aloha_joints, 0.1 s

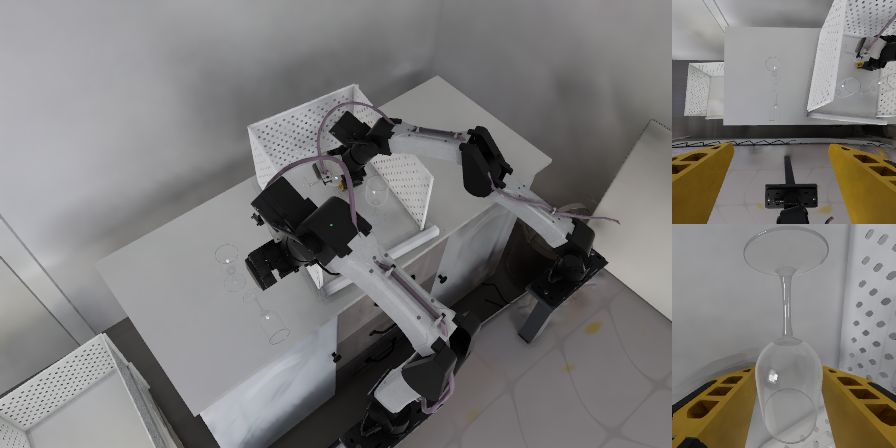R joints 23 156 141 -45 3 -60, 584 -36 60, 47 16 -87, 88 -17 45, 57. L joints 12 76 99 -83 7 11, 278 320 362, 50 -1 -86, -1 -100 1, 94. Camera -193 575 1169, 47 -37 -80, -61 -79 0
[0.214, 1.334, 1.721, -1.447, 0.129, 0.192, 1.00, 0.402, 2.719, 2.463, -0.792, 0.045, -1.047, 0.60]

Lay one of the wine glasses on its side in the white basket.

[0.191, 1.335, 1.704, -1.425, 0.122, 0.192, 0.90, 0.403, 2.716, 2.455, -0.782, 0.043, -1.046, 0.74]
